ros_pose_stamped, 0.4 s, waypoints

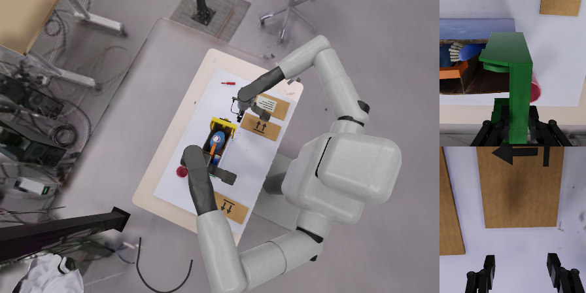R 370 -216 60, -1 0 -100, -3 100 0, 56. L 412 142 277, -1 1 -100, -3 100 1, 19. Camera 313 192 1240, 8 -17 -98, -91 -42 0
right_pose: {position: {x: 0.3704, y: -0.2162, z: 0.0603}, orientation: {x: 0.016, y: -1.000, z: 0.001, w: 0.003}}
right_gripper: {position: 0.0561}
left_pose: {position: {x: 0.4123, y: 0.1420, z: 0.2766}, orientation: {x: 0.013, y: -1.000, z: -0.005, w: 0.005}}
left_gripper: {position: 0.0192}

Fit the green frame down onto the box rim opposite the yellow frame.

right_pose: {position: {x: 0.3710, y: -0.2157, z: 0.0606}, orientation: {x: 0.015, y: -1.000, z: 0.000, w: 0.002}}
left_pose: {position: {x: 0.4140, y: 0.1446, z: 0.2710}, orientation: {x: 0.015, y: -1.000, z: -0.006, w: 0.004}}
left_gripper: {position: 0.0000}
